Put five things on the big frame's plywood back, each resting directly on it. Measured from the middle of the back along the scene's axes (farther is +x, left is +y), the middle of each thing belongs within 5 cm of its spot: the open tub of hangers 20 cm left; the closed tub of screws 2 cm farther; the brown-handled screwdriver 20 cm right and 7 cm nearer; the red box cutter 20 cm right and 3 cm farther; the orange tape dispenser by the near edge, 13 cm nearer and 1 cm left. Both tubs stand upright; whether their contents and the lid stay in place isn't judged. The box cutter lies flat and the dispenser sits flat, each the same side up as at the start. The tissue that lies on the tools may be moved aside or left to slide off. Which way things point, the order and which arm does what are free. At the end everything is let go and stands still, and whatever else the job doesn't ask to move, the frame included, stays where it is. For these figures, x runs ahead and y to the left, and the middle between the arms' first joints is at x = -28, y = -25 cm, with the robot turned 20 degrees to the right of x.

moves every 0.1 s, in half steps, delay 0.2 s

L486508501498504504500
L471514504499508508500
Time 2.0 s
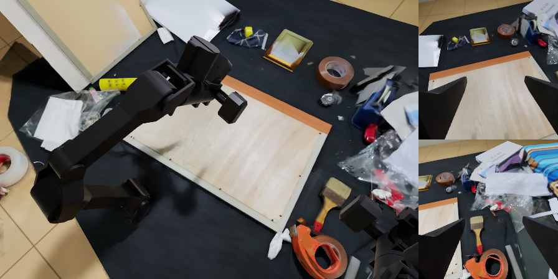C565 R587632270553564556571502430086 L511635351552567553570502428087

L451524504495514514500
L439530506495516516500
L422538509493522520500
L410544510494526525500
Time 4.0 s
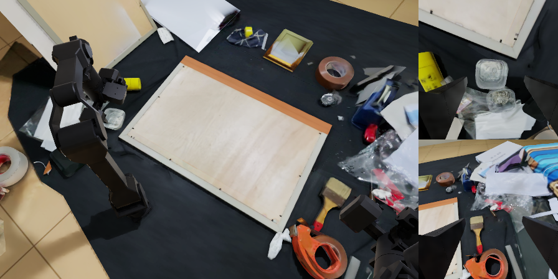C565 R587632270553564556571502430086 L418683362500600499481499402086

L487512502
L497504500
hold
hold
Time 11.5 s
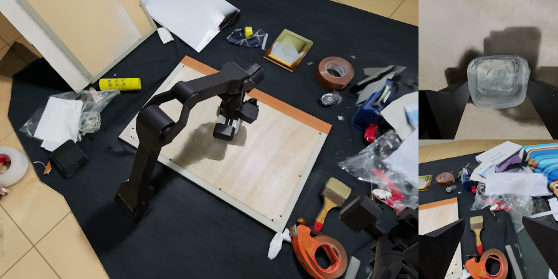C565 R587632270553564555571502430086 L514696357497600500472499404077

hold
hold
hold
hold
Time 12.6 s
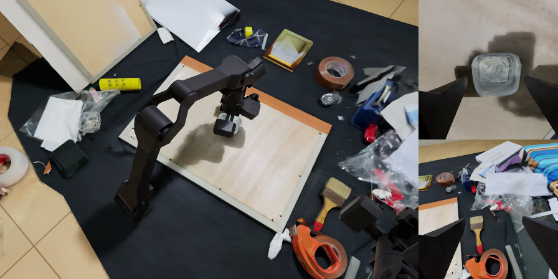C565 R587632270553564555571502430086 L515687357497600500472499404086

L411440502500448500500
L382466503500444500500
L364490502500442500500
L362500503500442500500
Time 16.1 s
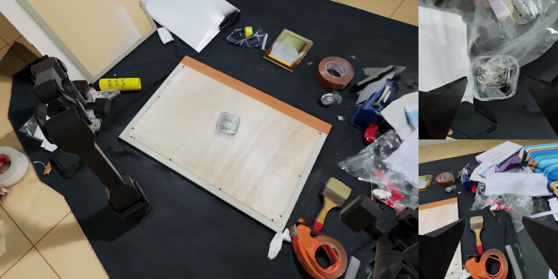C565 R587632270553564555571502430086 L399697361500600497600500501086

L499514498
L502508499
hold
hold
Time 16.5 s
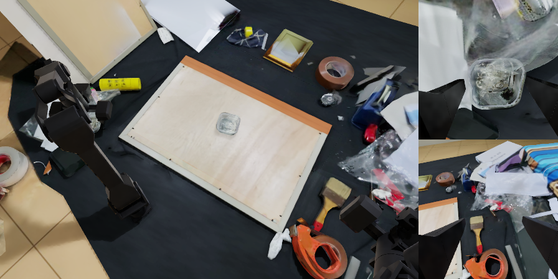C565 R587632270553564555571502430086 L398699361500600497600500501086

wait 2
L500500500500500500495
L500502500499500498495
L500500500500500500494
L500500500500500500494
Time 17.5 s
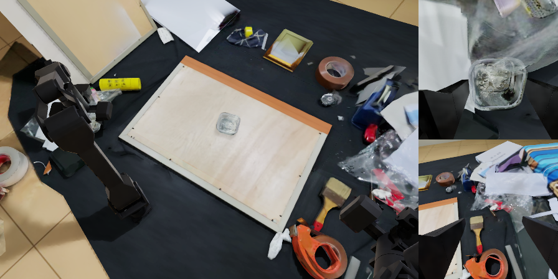C565 R587632270553564555571502430086 L398699361500600497600500501068

L500500500500500500494
L500500500500500500495
L500500500500500500494
L500500500500500500507
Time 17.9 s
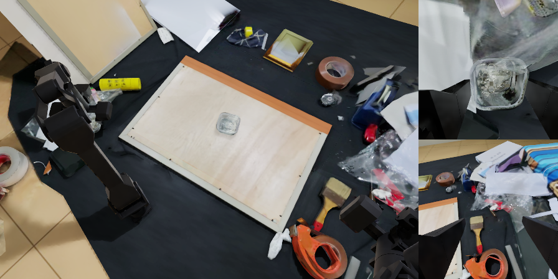C565 R587632270553564555571502430086 L398699361500600497600500501066

hold
L500492500
L500482500
L500466500
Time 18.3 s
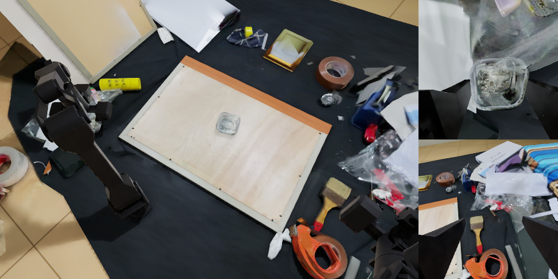C565 R587632270553564555571502430086 L398699361500600497600500501066

L497456502
L498450501
L500448503
L498454501
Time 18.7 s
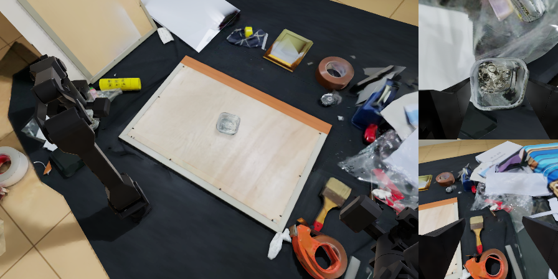C565 R587632270553564555571502430086 L398692361500600496600500501066

L498460501
L500478500
L500492500
hold
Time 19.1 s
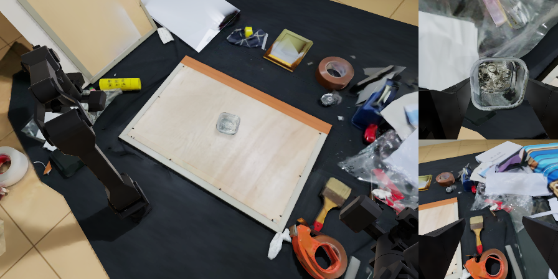C565 R587632270553564555571502430086 L398685361500600496600500501066

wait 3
L514492502
L528486507500502500500
L546482511500506500500
L557482512500508500500
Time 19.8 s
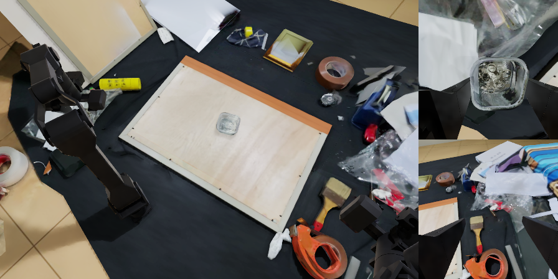C565 R587632270553564555571502430086 L401684362500600497600500501066

L574484515500508500500
L586486518500510500500
L603490520500512500500
L614494522500514500500
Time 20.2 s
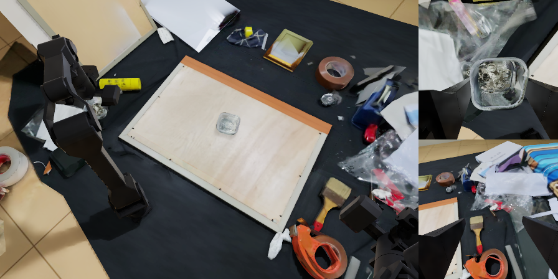C565 R587632270553564555571502430086 L414680365500600497600500495066

L621496524502514499500
L622500526502514499500
L625506526502514499500
L625510526500514500500
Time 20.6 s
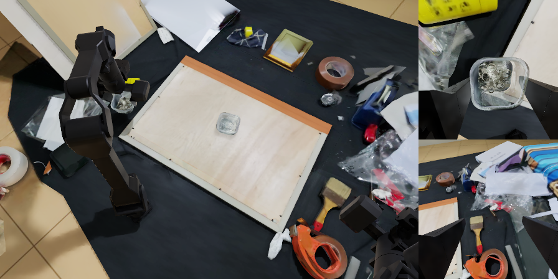C565 R587632270553564555571502430086 L438679369499600497599501485066

L614518525500514500500
L604524522500512500500
L578538517502508499500
L560548513
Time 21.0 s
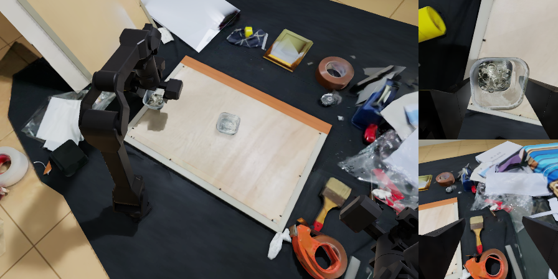C565 R587632270553564555571502430086 L461683374498600497597501475066

L530546507
L515542504
L504532502
L503524500
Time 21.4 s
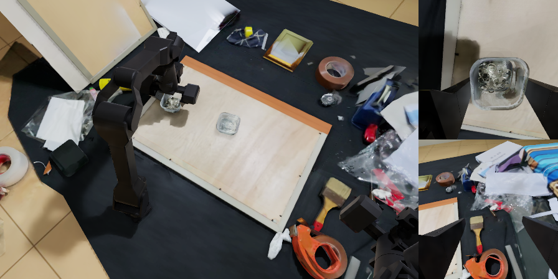C565 R587632270553564555571502430086 L469692375499600498596501474066

L501516502
L502514499
L500508500
hold
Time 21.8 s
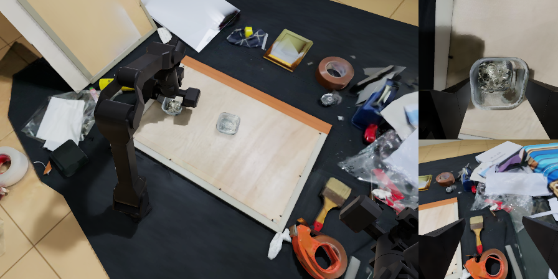C565 R587632270553564555571502430086 L469696376499600498596501474066

hold
hold
L500500500500502500521
L500498500500502500521
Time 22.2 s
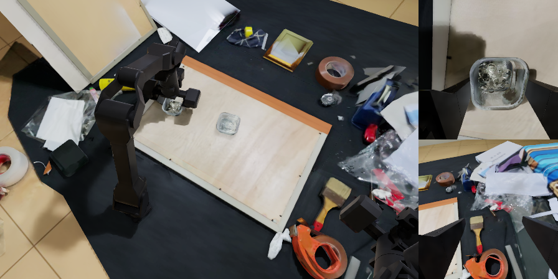C565 R587632270553564555571502430086 L469696376499600498596501474066

L500498500500500500512
hold
hold
hold
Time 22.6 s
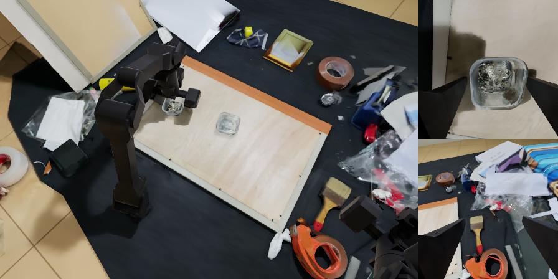C565 R587632270553564555571502430086 L469696376499600498596501473086

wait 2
R509512506494496502500 L500484500
R516524511491494504500 L500468500
R528540517483490508500 L500448500
R534550522479486508500 L499434498
R545564526473482510500 L491418492503496500500
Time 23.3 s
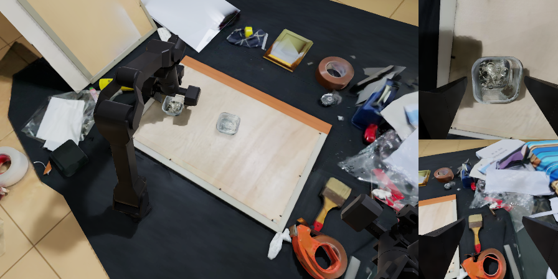C565 R590636271549569553573500432086 L469690376498600498596501473086

R551572532470480513500 L482410483504490499500
R558586537465476516500 L455418456507486500500
R563594540462474516500 L432432433508484501500
R564598539460472517500 L420454420508484501500
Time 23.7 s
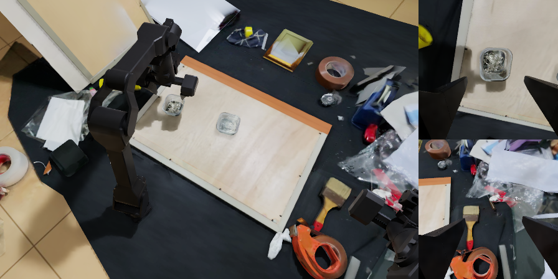C565 R600651277535583543583495444086 L466673372499600501598501479086

R562598536462474516500 L416468418510484500500
R551588532465476514500 L424482425508486501500
R545580526467480512500 L432488433507486500500
R534564522476484511500 L445492444506490501500
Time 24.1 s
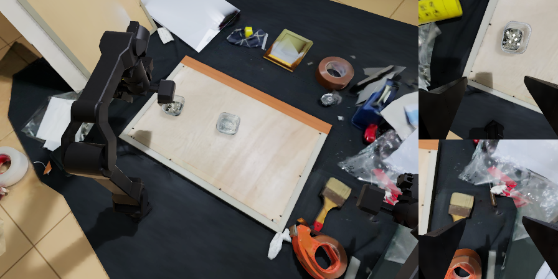C565 R611670283517595525593494463086 L449665357498600508599503490086

R526556518479486508500 L452492453504492499500
R518542511488490504500 L468494467504494499500
R514532505494496502500 L476496475
R507516502 L488498487
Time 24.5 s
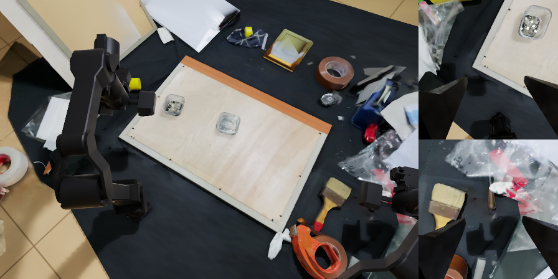C565 R617681286508599511596495473086 L439663347498599511600503496086

R504506502 L496500495
hold
hold
hold
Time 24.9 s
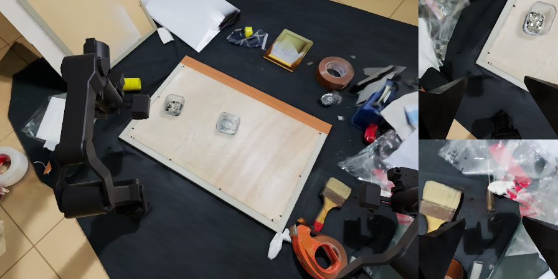C565 R618683287508599511596495473086 L438663346498599511600503497086

hold
R502510503501500502495
R502522509502498503495
R505534514504498505490
R506542518502498506490
R508540517502500506490
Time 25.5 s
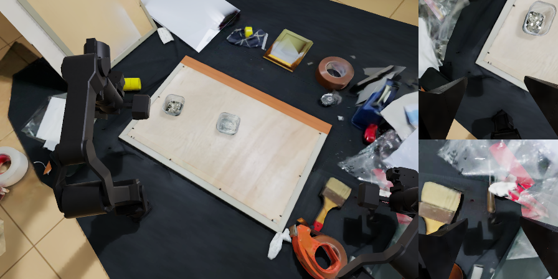C565 R618687288506599512596497473078 L438663346498599511600503497086

R506536515502500506490
R506528511502500503490
R502526509501498502490
R502522506500500500490
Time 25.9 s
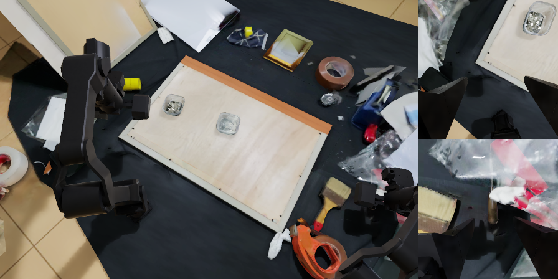C565 R619694291502599513597501474056 L438663346498599511600503497086

R502520503500500500490
R500518503500500500490
R501512502500500500490
R501510502
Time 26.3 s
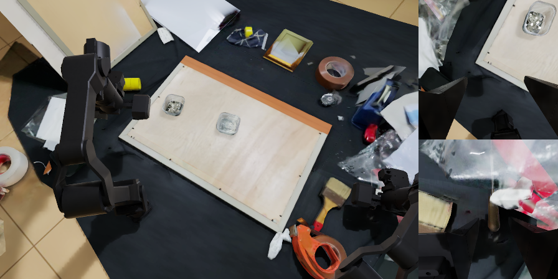C565 R620698291503599513597501474032 L438663346498599511600503497086

R501508502
R500506500
hold
hold
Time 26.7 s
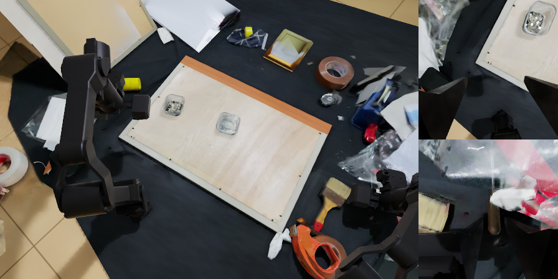C565 R620700291502599513597501474033 L438663346498599511600503497086

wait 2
R498502501500500500495
R500500500500500500495
R500500500500500500492
R503498500500500500492
